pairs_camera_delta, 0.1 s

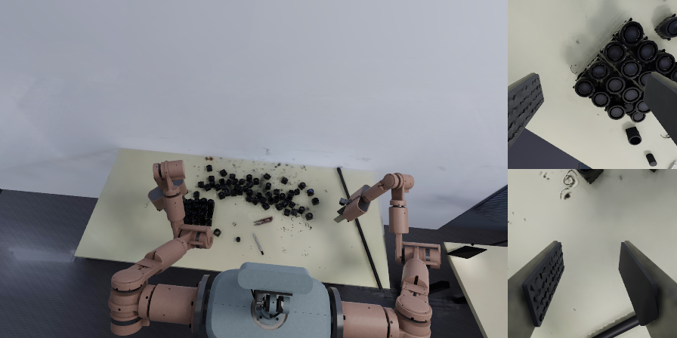R 390 215 1377, -38 52 76, 47 -60 65, 44. L -354 164 1356, -3 49 87, 79 -53 32, 82. Camera 1396, 1 -51 -86

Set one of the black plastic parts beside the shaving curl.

R: position x=-29 y=-5 z=+19 rotation rx=+6.0 ry=-14.1 rz=-9.0 grip=-1 | L: rotation rx=+0.0 ry=+0.1 rz=+0.0
